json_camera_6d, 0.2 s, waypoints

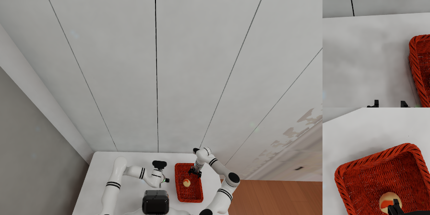R 259 533 1139, -5 75 66, 95 25 -21, 61. L 20 554 1100, 12 53 84, 98 8 -19, 45. Camera 1320, 1 -69 -73
{"right": {"position": [0.259, 0.533, 1.139], "rotation": [0.320, -0.611, 0.724, 0.946, 0.246, -0.210], "gripper": 0.061}, "left": {"position": [0.020, 0.554, 1.100], "rotation": [0.171, -0.842, 0.511, 0.978, 0.081, -0.194], "gripper": 0.045}}

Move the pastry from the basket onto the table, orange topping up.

{"right": {"position": [0.237, 0.541, 1.131], "rotation": [0.457, -0.596, 0.660, 0.889, 0.342, -0.306], "gripper": 0.062}, "left": {"position": [-0.033, 0.541, 1.109], "rotation": [0.222, -0.834, 0.504, 0.967, 0.123, -0.222], "gripper": 0.045}}
